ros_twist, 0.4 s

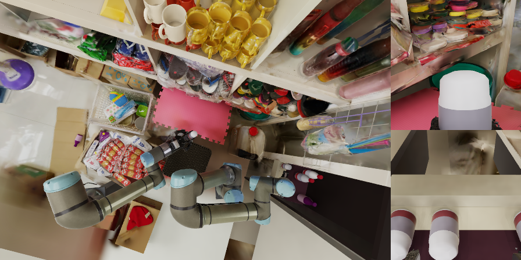R 68 -785 619, -17 -47 -87, 94 -35 0, 74. L 398 -249 619, 37 -83 -42, -92 -40 -3, 38. Camera 372 -226 1601, 6 -5 -100, -8 -100 4

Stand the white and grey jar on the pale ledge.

right_twist: {linear: {x: 0.205, y: 0.050, z: 0.000}, angular: {x: 0.16, y: -0.11, z: 0.83}}
right_gripper: {position: 0.074}
left_twist: {linear: {x: 0.000, y: 0.000, z: 0.000}, angular: {x: 0.00, y: 0.00, z: 0.00}}
left_gripper: {position: 0.000}
